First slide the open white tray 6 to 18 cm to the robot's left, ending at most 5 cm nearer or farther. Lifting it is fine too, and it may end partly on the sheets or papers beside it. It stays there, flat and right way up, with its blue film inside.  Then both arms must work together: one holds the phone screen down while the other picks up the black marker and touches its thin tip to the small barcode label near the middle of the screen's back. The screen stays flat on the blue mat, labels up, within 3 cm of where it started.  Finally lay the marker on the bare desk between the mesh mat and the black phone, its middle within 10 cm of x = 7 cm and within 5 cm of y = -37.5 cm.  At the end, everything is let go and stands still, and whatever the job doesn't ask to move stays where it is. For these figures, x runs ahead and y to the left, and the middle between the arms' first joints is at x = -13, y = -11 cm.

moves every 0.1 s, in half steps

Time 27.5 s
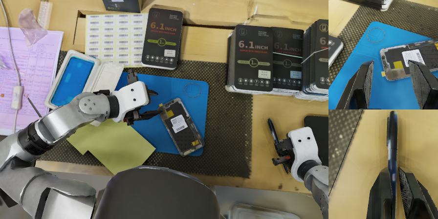C579 R571670257487584553596499526010e573610195 L497653280580556520525499403039e424630245

R505514512506498500491 L506484500504502496500
R499500512508498502491 L504488500
R497492514508498502491 L504492500
R499492512506500502491 L500496502
R497492510506500504491
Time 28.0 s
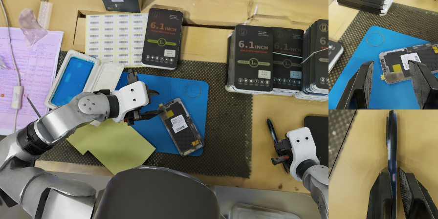C579 R572672257487583553596498527010e573612195 L498651280582554520524500403039e424630246

R497492510506500504491
R497492510506500504491
R498492508
R498492508
R498492508
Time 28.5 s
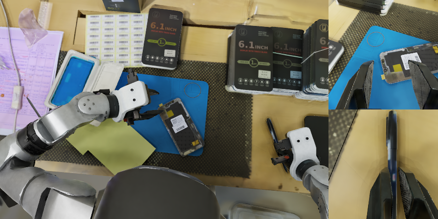C579 R571672258486583554596499527010e573612195 L498651280582554520524500403039e424629246

R500494508
R502494506
R502496506
R502496502
R500500500
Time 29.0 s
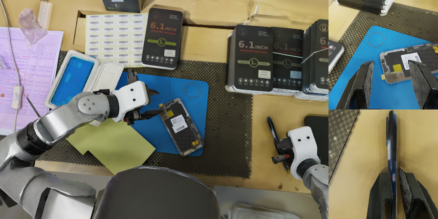C579 R572671259486582556596499527010e573612195 L498651280582554520524500403039e424629246

hold
hold
R498500500500500500519
R498500500498500500519
R500500500498500500515
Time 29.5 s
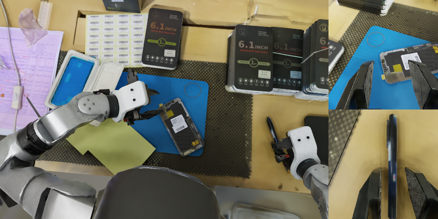C579 R571671259485582556596499527026e573612195 L498651280582554520524500403039e424629246

hold
hold
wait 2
R500478498
R500454500
R498418506504500498510
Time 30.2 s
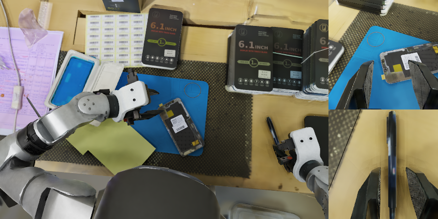C579 R572669257486584553596499526027e573609195 L498651280582554520524500403039e424629246

R499394514506498500510
R499404514506498500508
R501424516508498500500
R501458510
R502480504
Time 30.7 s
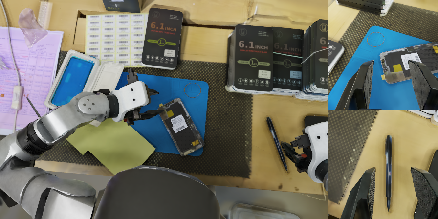C579 R572653258486582555596499527039e573604193 L498651280582554520524500403039e424629246

R502492502
R502496502
R502496502
R502496502
R502496502
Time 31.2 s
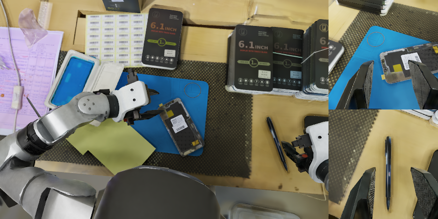C579 R572652259486582555596499527039e573604193 L498651280582554520524500403039e424629246

hold
hold
hold
hold
hold
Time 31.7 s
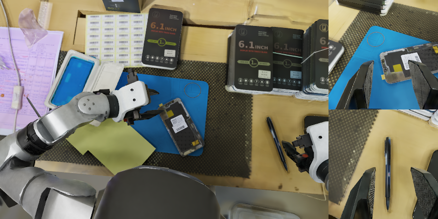C579 R572652259486582556596499527039e573604193 L498651280582554520524500403039e424629246

hold
hold
hold
hold
hold
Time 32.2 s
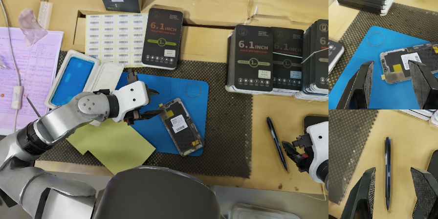C579 R572652259486582556596499527039e573604193 L498651280582554520524500403039e424629246

hold
hold
hold
hold
hold
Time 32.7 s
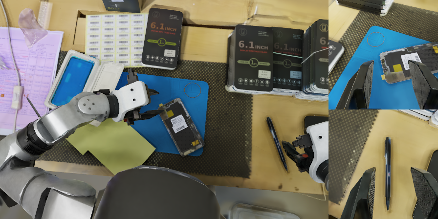C579 R572652259486582556596499527039e573604193 L498651280582554520524500403039e424629246

done
